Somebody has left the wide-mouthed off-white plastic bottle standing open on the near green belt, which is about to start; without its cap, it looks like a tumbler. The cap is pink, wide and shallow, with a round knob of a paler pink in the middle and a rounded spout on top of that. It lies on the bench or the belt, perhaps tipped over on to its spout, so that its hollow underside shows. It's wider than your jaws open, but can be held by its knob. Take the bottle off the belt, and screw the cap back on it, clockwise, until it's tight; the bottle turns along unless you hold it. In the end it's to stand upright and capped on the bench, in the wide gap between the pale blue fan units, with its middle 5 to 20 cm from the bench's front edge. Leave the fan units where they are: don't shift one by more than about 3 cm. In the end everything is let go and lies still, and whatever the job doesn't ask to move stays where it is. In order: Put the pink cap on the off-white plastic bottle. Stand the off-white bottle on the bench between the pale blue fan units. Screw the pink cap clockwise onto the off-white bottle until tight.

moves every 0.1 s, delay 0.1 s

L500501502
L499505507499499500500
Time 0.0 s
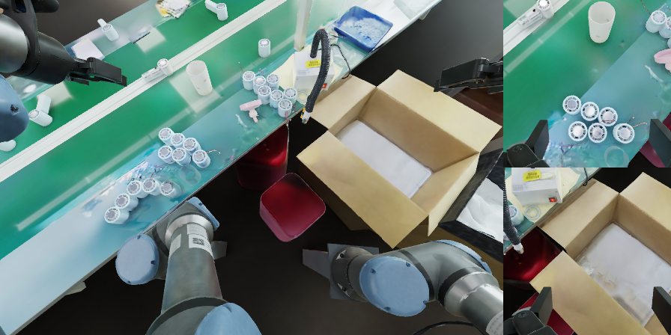C569 R591587320505587549599501489087 L408588338504588548600500490087

L498511515498498501500
L498519523497497501500
L501526530497497501500
L504532537497496502500
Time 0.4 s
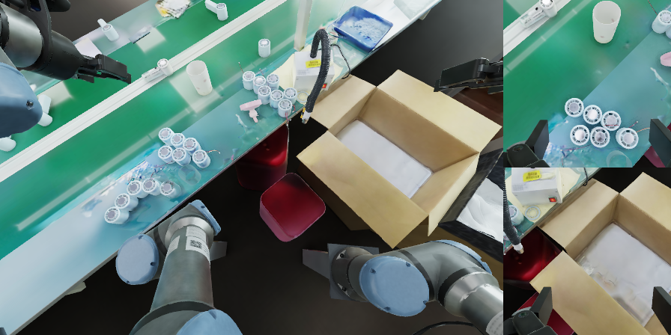C569 R591587320505587549599501489087 L407592344502589546600501493087

L510538543497495503500
L518544548497494503500
L528550550498493503500
L537555550500493504500
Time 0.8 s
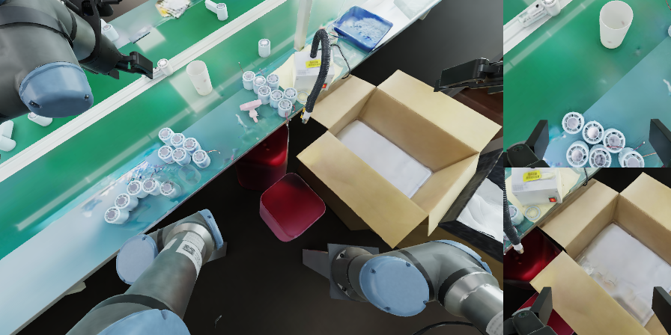C569 R591587320505587549599501489087 L411606360496590543600504499087

L547559548502493504500
L557562543503493504500
L566564535505492503500
L572564526507492502500
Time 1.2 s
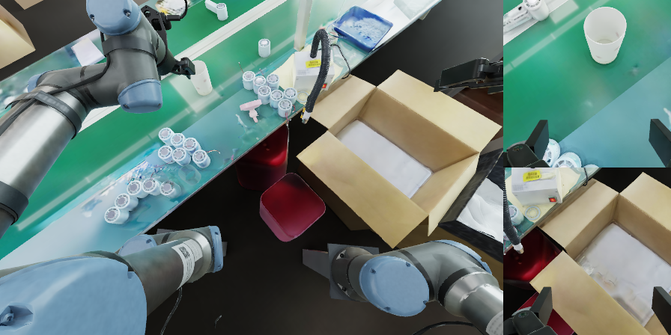C569 R591587320505587549599501489087 L429627377488589544599509509087

L575564516508492501500
L575561506509493501500
L574558496509493500500
L569553488510494499500
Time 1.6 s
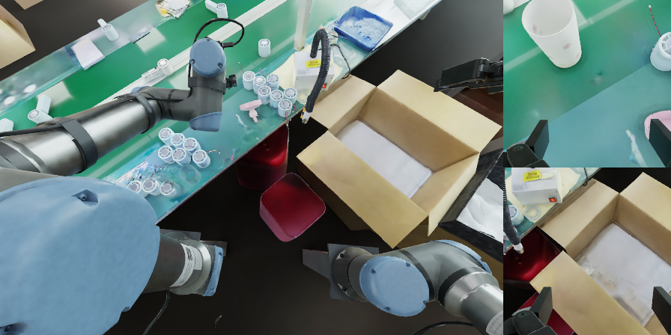C569 R591587320505587549599501489087 L456650384482583552598509519087

L564549482510495498500
L555543478510496498500
L546536477508497497500
L536529479507497497500
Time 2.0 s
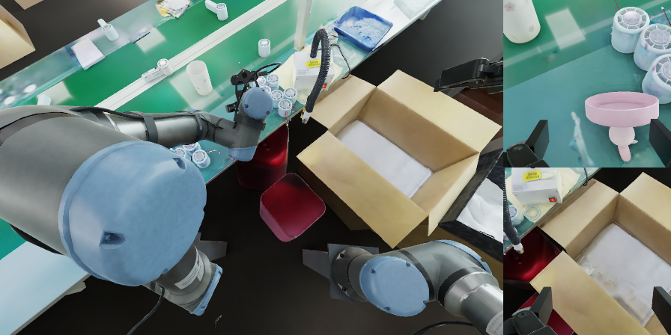C569 R591587320505587549599501489087 L479667378480576561596504526087

L526521483505498498500
L516513489503499499500
L506506495
L501503499
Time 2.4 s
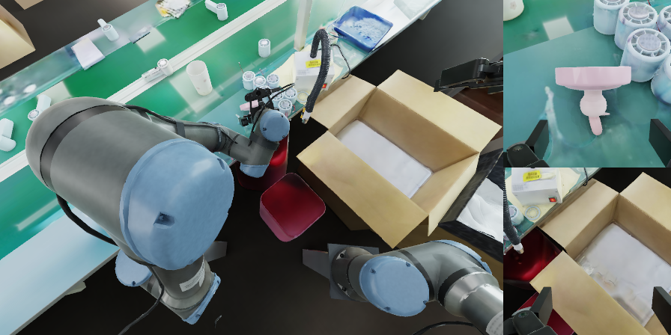C569 R591587320505587549599501489087 L488673373480573565596500529087

hold
hold
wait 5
L499504503500499500475
L497508507500499500475
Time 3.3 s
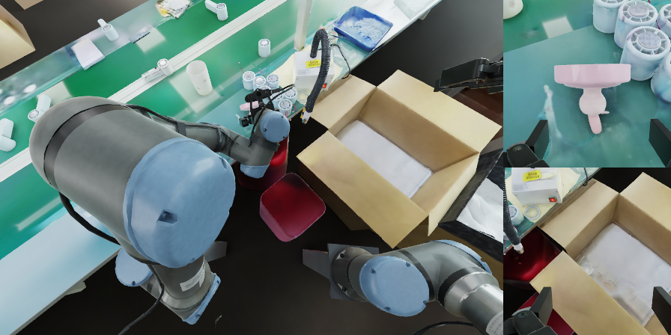C569 R591587320505587549599501489087 L488674372480573565596500529087

L496510510500499500475
L496509511500500500491
L497509510
L498508509
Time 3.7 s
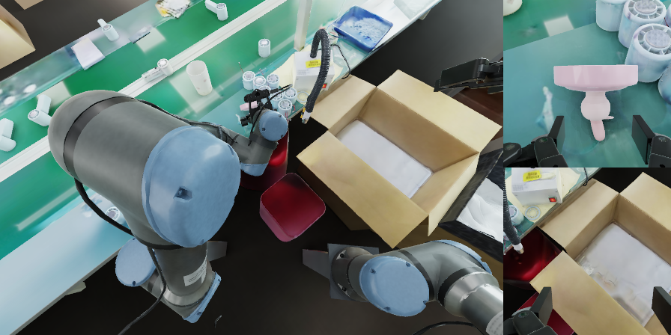C569 R591587320505587549599501489087 L486678375480573565596500529062

L498506508
L499505508
L498505507
L499505506
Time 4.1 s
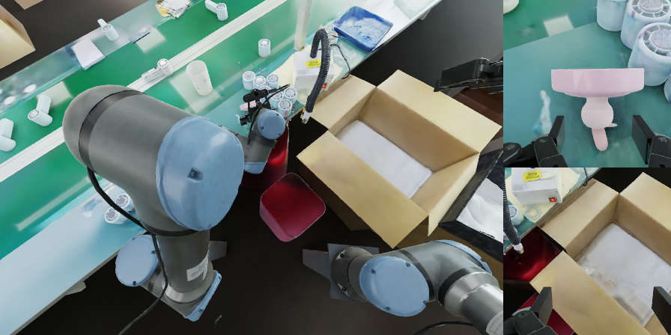C569 R591587320505587549599501489087 L485680378480573565596500529062

L499505506
L500504506
L499504505
L499502504
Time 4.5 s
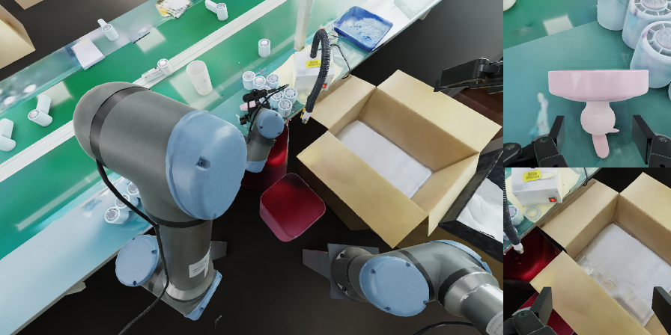C569 R591587320505587549599501489087 L485683380480573565596500529062

L500502504
L500502504
L500502504
L500502503
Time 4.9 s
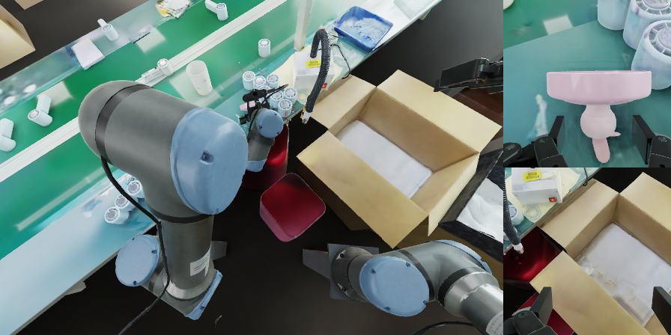C569 R591587320505587549599501489087 L484684381480573565596500529062

L500501503
L500501503
L500501503
L500501503
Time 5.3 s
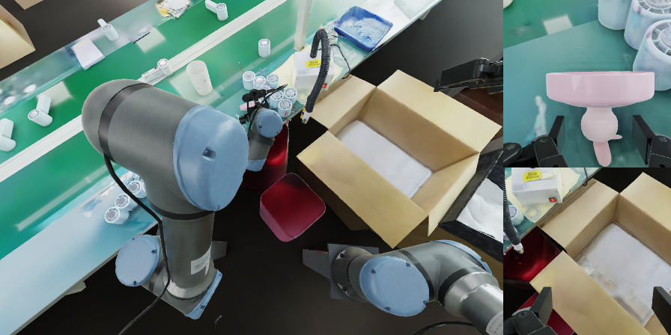C569 R591587320505587549599501489087 L484684381480573565596500529062

L500501503
L500501503
L500501503
L500501503
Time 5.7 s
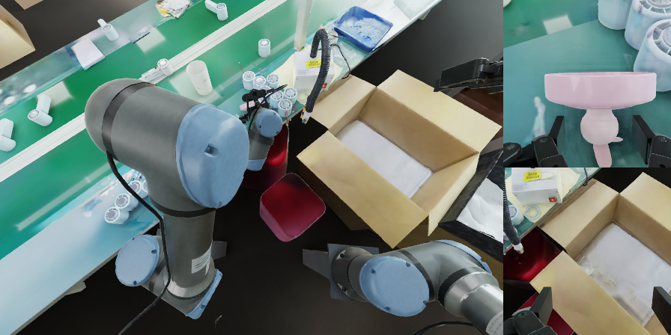C569 R591587320505587549599501489087 L484685382480573565596500529062

L500501503
L501501503
L500501503
L500501502
